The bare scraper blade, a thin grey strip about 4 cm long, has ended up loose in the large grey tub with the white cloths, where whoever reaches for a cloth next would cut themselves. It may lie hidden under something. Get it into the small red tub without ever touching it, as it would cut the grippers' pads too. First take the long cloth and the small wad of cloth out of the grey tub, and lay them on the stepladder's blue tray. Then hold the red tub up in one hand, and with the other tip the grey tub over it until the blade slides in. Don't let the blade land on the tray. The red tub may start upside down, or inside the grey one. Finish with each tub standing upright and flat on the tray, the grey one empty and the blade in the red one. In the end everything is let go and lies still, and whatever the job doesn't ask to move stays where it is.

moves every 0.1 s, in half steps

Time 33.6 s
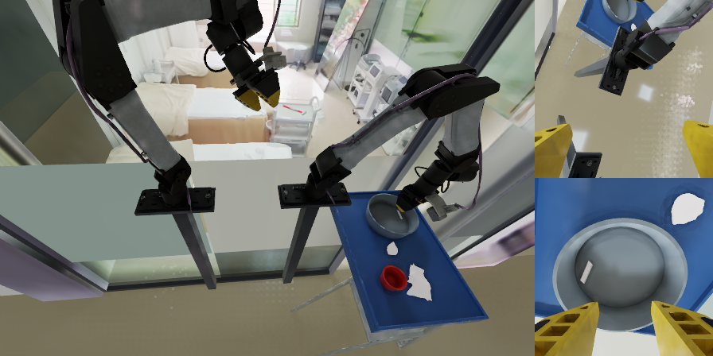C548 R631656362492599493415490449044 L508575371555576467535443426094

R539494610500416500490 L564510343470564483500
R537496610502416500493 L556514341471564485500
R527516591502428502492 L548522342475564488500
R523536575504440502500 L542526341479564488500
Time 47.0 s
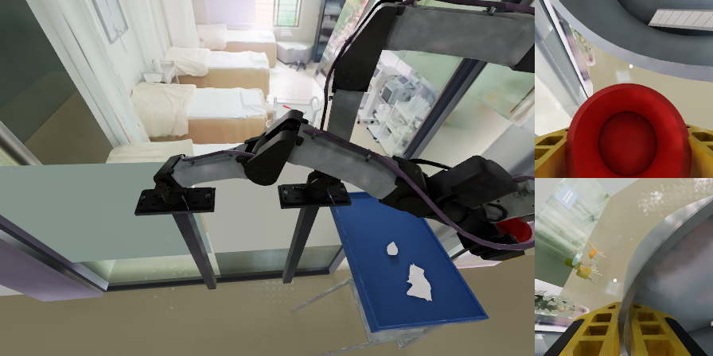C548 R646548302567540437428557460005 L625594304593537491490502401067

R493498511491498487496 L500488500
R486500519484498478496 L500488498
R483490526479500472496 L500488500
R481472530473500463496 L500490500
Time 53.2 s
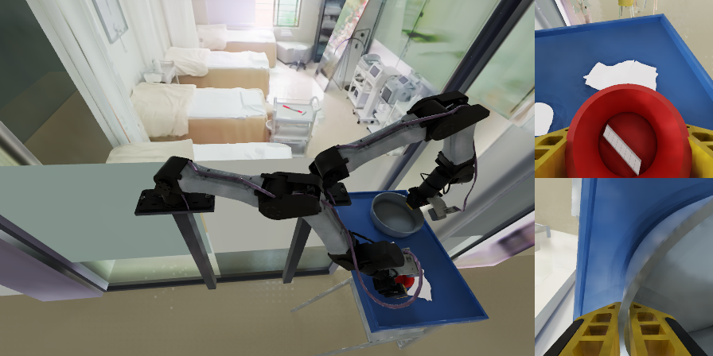C548 R650674372496600497406495466005 L613674308584555495493501400067

R472518495499504512496 L481542506501498508500
R486510497499502506496 L490520503
L496504502
hold
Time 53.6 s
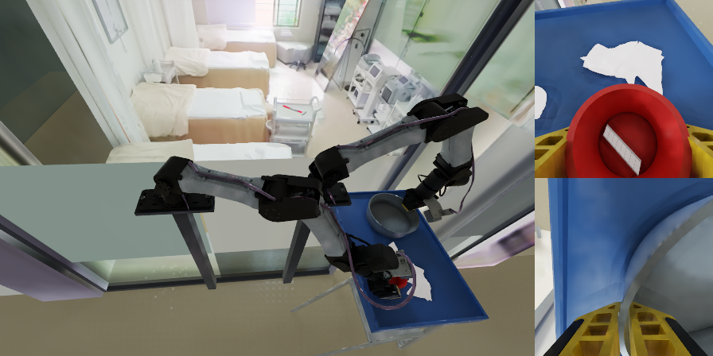C548 R647676372492600496406491467005 L611679308582557496494501400067

hold
R500500498500502500514 L498498500500502500514
R500500498500502500510 L498498500500502500509
R500500498500500500508 L500498500500502500505
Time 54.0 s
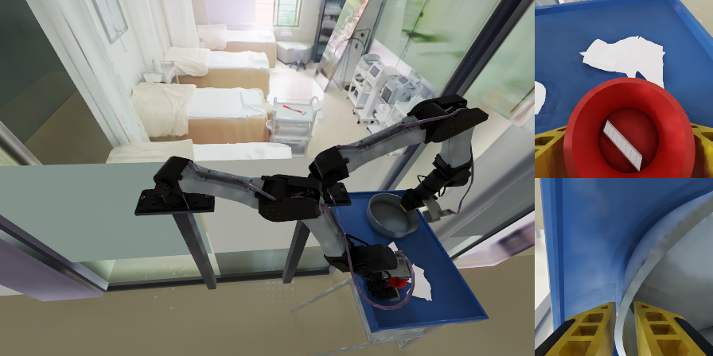C548 R647677372491600497406490468016 L610680309582557496494501400078

R502496498 L504490498
R506492499 L506488497
R504492498 L506488497
R504492498 L506488497
R504492498498498498509 L504488498500500498509
R504492498498498498509 L504488498500500498509
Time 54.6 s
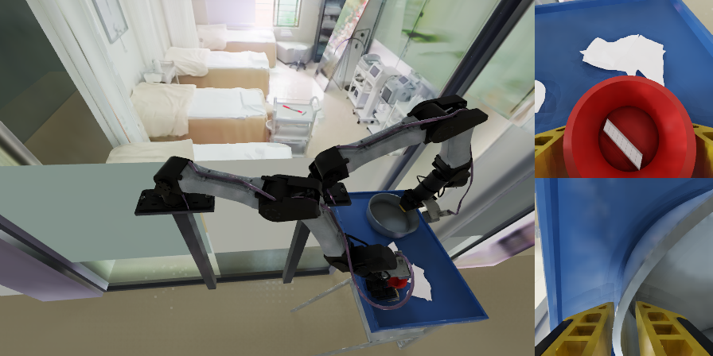C548 R647677372491600497406490468021 L610680309582558496494501400082

R504492498498498498505 L506490499500500498506
R504492498 L506490499
R506472499 L494478499
R508452499 L482468500
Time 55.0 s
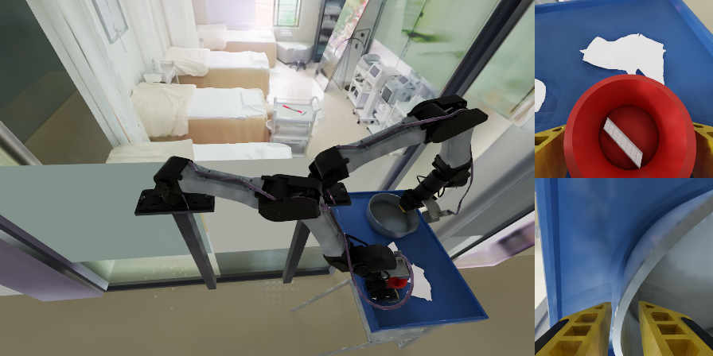C548 R647677372490599497406490468023 L609680309581558496494501400086

R510408501 L460444500
R514370501 L452416497
R518350504 L448384495497500492500
R516348504 L453362491497500488500
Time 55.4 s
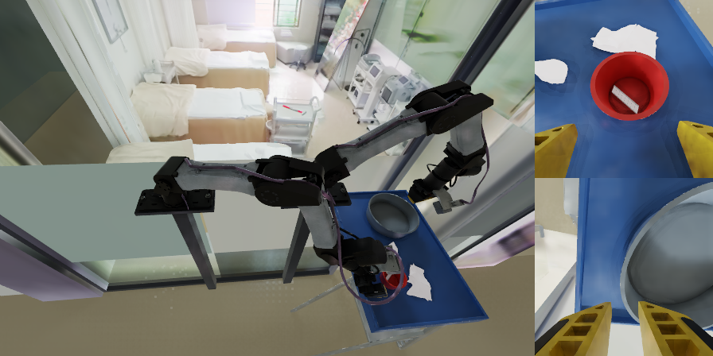C548 R650660372493600497406492468023 L598672310579562496493502400086

R508380503 L464366494497498488500
R494412499 L474380497497498488500
R486450499497500508500 L482416502497496492500
R486472499497500506500 L481450506
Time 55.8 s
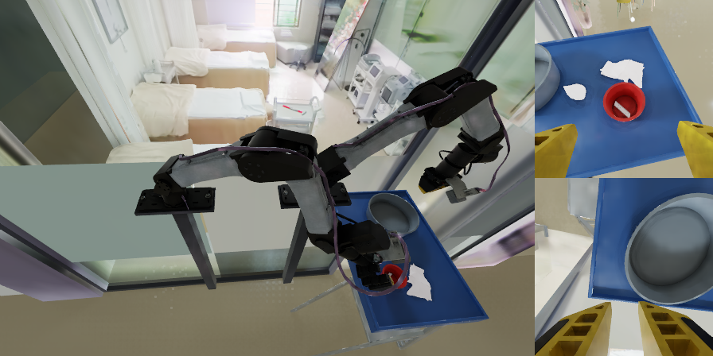C548 R650649372492600497406491468023 L594652309582556494492501400086

R494480499 L485482505
R500480502 L489498505
R504480502 L492502503
R504480502 L494502503
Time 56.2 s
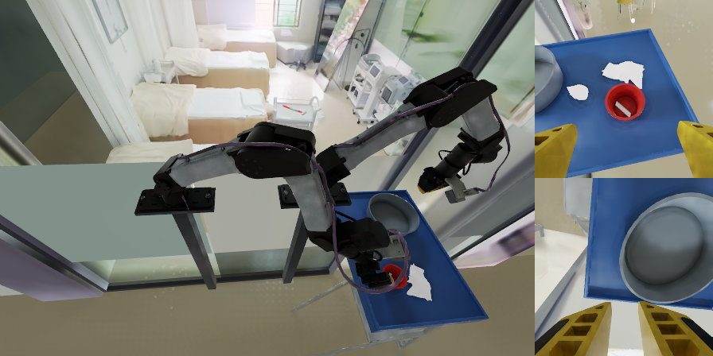C548 R649648372490599496406489468023 L593651309582556494492501400086

R506482503 L494502503
R508484503 L496500502
R508488503 L496500502
R504496502
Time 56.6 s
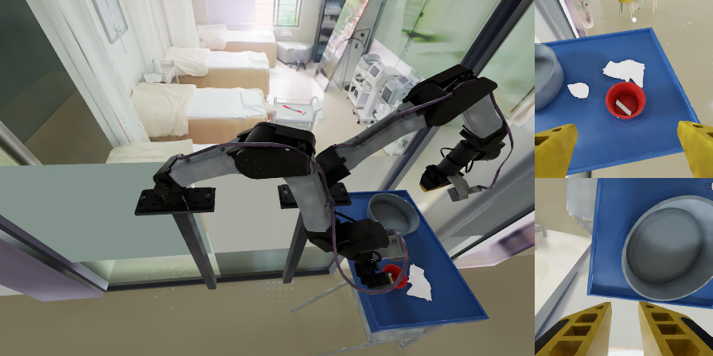C548 R650646372492600496406491467023 L593651309582557495493501400086

hold
hold
hold
hold
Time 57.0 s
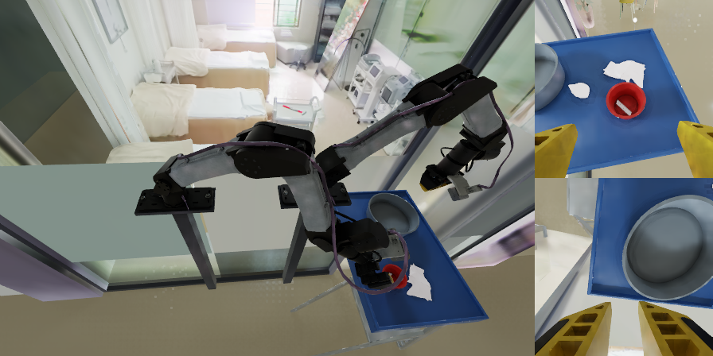C548 R650646372492600496406491467023 L593651309582557495494501400086

hold
hold
hold
hold
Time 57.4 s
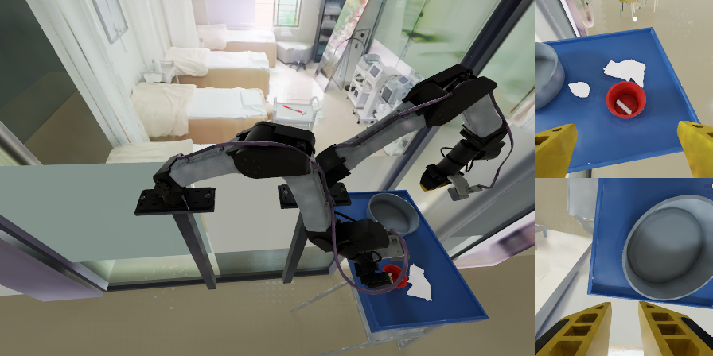C548 R650646372492600496406491467023 L592651309582557496494501400086

hold
hold
hold
hold
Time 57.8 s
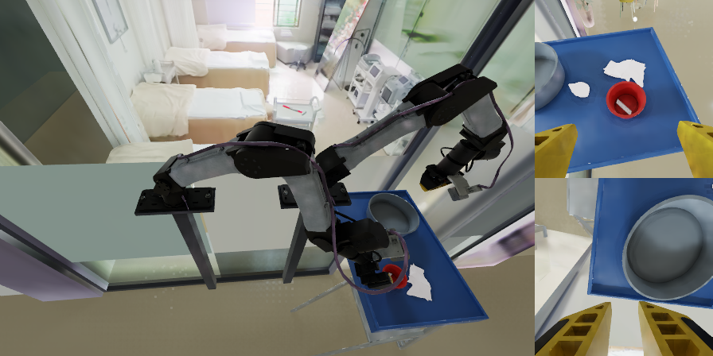C548 R650646372492600496406491467023 L592651309582557496494501400086

hold
hold
hold
hold
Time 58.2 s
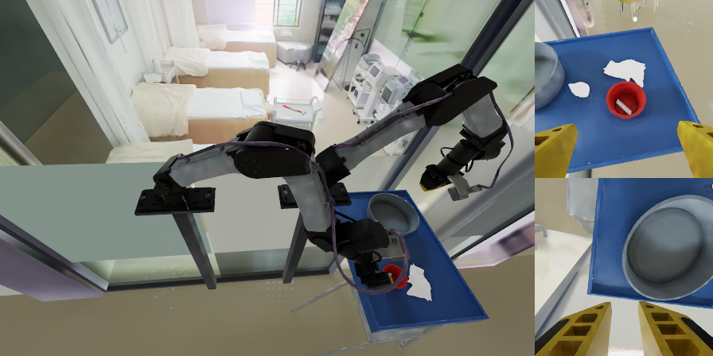C548 R650646372492600496406491467023 L592651309582557496494501400086

done
